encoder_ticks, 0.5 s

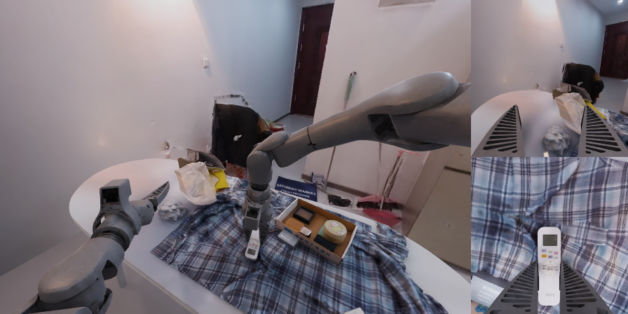R joints 30 -19 -128 -84 7 12 56, 356 -46 20, 1 1 -100, 31 95 1, 40. L joints 106 -3 -6 -159 -2 44 3, 360 300 256, 97 15 -17, 15 -99 0, 119. Base. Camera -124 25 605, 89 0 -46, -1 -100 -1
2394,1830,594,1093,2132,2188,2687,40,3250,2014,1984,235,2029,2544,2084,119,0,0,2048

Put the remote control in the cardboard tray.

2432,1817,601,1062,2152,2186,2718,34,3250,2014,1984,235,2029,2544,2084,119,0,0,2048
